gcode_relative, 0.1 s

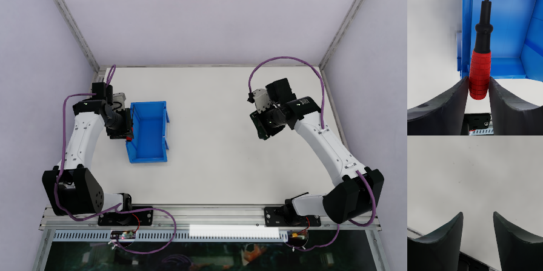R 262 -198 173, 37 26 -89, 58 -81 0, 35. L 270 300 137, 35 -10 -93, 10 -99 14, 22. Camera -178 4 939, 49 2 -87, 1 -100 -1

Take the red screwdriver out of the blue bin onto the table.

T1 G91 G1 X0.0 Y0.0 Z0.0 A0.0 B0.0 C0.0 S35.9
T2 G91 G1 X-1.2 Y9.2 Z0.1 A-0.7 B-0.1 C-0.7 S0.0
